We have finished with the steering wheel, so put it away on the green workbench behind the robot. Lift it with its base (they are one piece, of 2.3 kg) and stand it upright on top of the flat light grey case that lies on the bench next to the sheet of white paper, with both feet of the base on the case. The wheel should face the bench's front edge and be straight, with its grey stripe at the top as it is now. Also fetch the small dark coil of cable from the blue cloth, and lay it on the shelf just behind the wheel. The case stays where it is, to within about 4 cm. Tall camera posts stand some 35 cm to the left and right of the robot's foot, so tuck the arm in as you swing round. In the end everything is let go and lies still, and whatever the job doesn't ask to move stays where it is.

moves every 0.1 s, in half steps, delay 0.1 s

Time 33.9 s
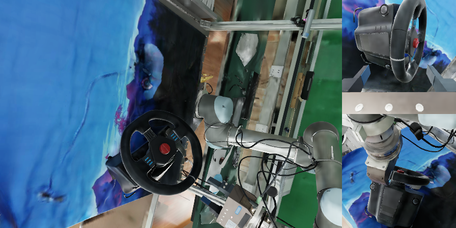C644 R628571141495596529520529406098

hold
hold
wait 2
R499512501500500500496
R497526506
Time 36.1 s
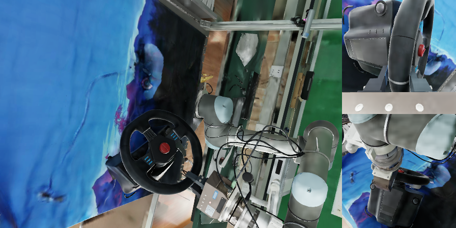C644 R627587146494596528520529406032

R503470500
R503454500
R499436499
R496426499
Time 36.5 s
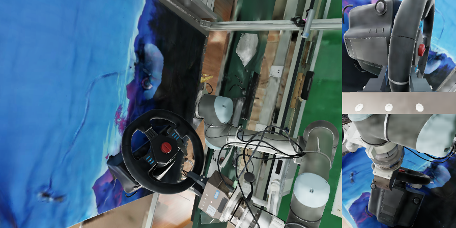C644 R628585146495596529520529406032

R496430499
R496438499
R497454497
R497468497
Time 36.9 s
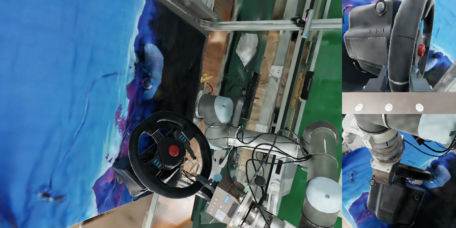C644 R628578146495596529520529406032

R499480499
R499486499
R499488499
R497490497
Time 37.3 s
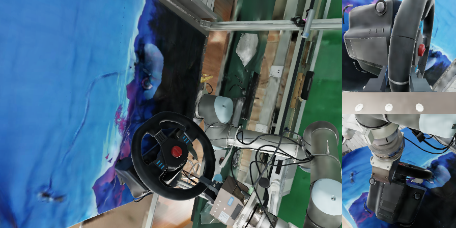C644 R628576146495596529520529406032

R499494499
hold
hold
hold
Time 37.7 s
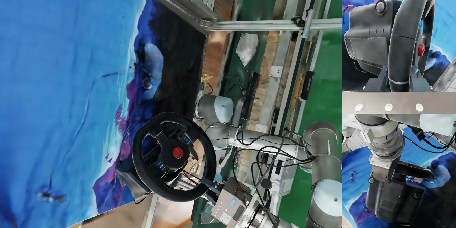C644 R628575146494596528520529406032

hold
R504496504
R509490508500496500490
R522476515500492500490
R533462521500488500490
R547444526500484500490
R560432530500480500490
R568420530500476500490
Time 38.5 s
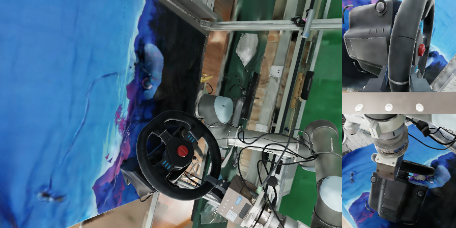C644 R631571148493596528524529407032

R577412530500474500490
R583410527500472500490
R587408522500472500490
R591408515500470500490
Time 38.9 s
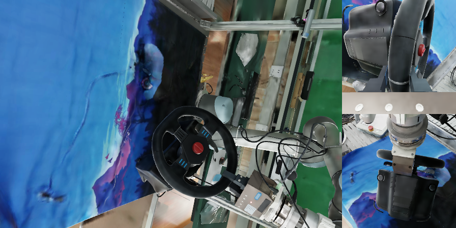C644 R639561151490596528534529410032

R594406510500470500490
R598406502500470500490
R600406497500468500490
R603408488500468500490
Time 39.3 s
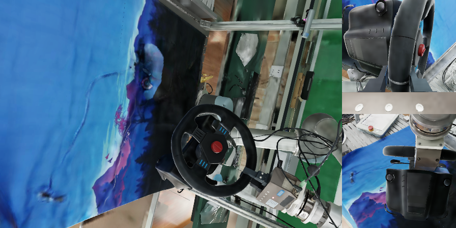C644 R650550153487596526545529415032

R606408482500468500490
R611408471500466500490
R614408465500466500490
R622408454499466501490
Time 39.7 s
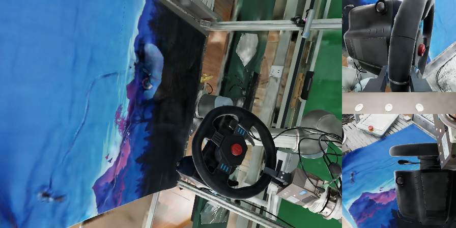C644 R663539151484596525555529422032

R626408447499464501490
R637410438499464501490
R644414434500464500490
R654424429500464500490
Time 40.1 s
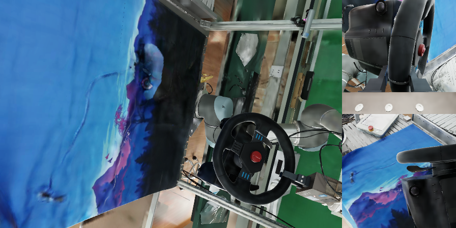C644 R678528145480596522566529431032

R660432429500466500490
R664446428500468500490
R668456429500472500490
R671472429500474500490
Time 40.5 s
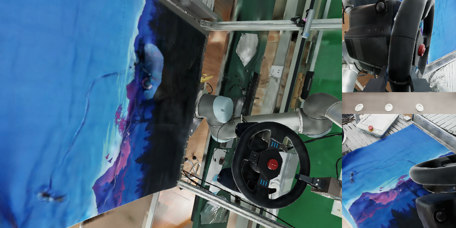C644 R696519135477596518575529441032

R673482430500478500490
R674498432500480500490
R676508433500484500490
R676522436501486499490
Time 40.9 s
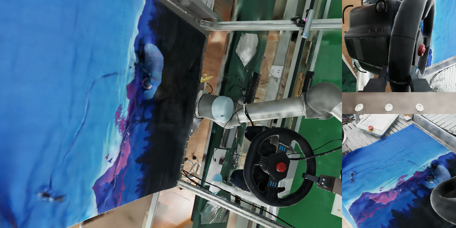C644 R717517126476596515581529449032

R677532437501488499490
R677542440501490499490
R677548443501492501490
R679554447501492501490
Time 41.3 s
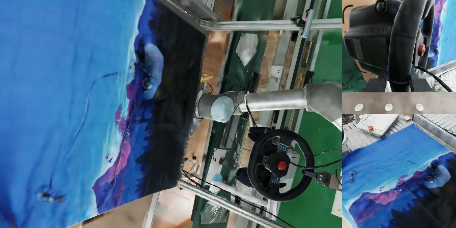C644 R738520118475596514583529453032

R680558451501494501490
R680562457501494501490
R680566463501494499490
R680568468501494499490
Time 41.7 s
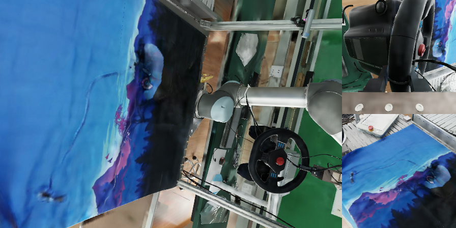C644 R759526111474596513585529455032

R679572473501494499490
R679574478501494501490
R678578482501492501490
R678580488501492501490
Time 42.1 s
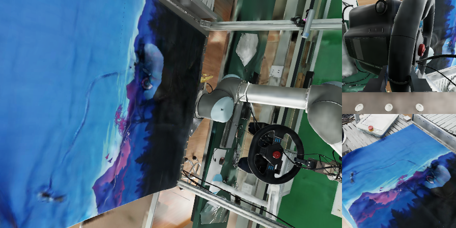C644 R780534107474596513586529458032

R677582492501492501490
R675584497501494499490
R675586499501494499490
R673588502501494499490
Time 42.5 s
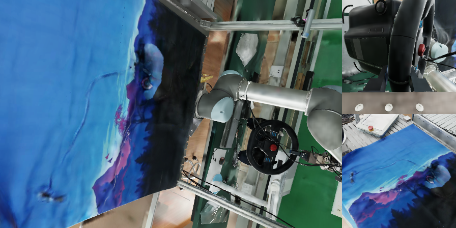C644 R801543106473596512587529460032

R671590504501494501490
R661590505501494501490
R653590506
R636592506500494500490
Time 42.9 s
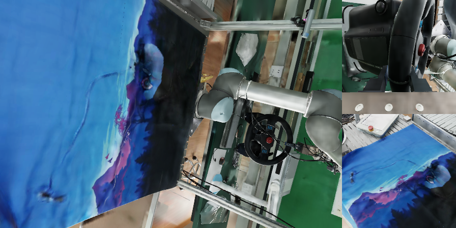C644 R821554106473596512588529463032

R622592506
R601592505
R582594504
R558588503
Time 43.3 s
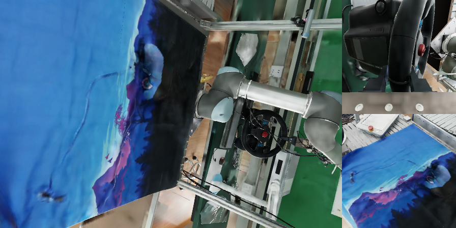C644 R836564106473596510589529464032

R538582504
R521568504
R513554504
R506542503
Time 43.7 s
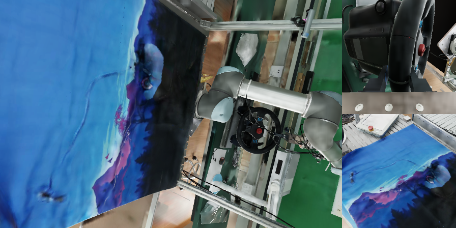C644 R842574106473596510589529465032

R501532504
R500520503
R499512504
R499504504
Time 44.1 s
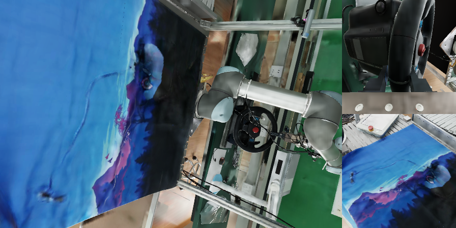C644 R842579106473596511589529465032

R499502504
R499500504
R499500504
R499500504
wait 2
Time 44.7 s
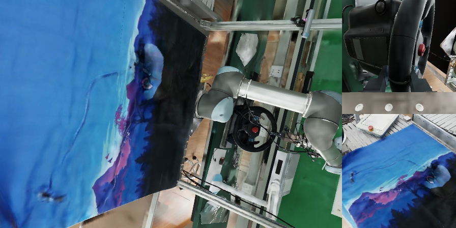C644 R842579106473596511589529465032

R499504501
R500506500
R500506500
R501508499
R501510499
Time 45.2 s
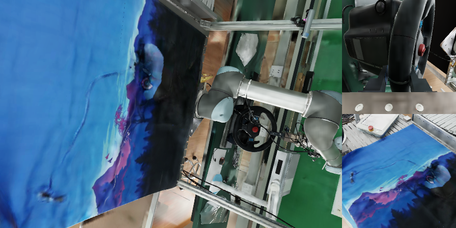C644 R842579106473596511589529465032

R500512500
R500514500
R500500500500500500490
hold
